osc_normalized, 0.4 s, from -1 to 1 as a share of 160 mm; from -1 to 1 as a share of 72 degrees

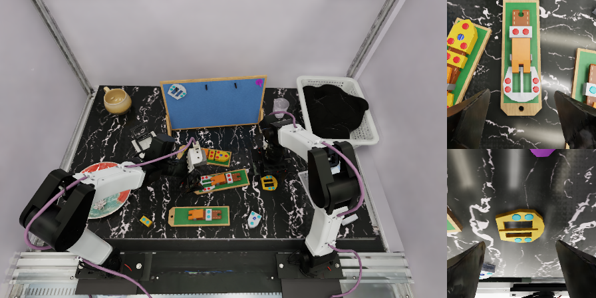R 293 -214 36, 0 0 -100, 11 -99 0, 84. L 278 42 78, 17 -82 -54, -98 -20 0, 77. Camera -124 -21 889, 54 -2 -84, 0 -100 2

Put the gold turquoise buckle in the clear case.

[-0.026, -0.008, -0.061, -0.005, 0.013, -0.001, -0.99, 0.000, 0.000, 0.000, 0.000, 0.000, 0.000, -0.85]
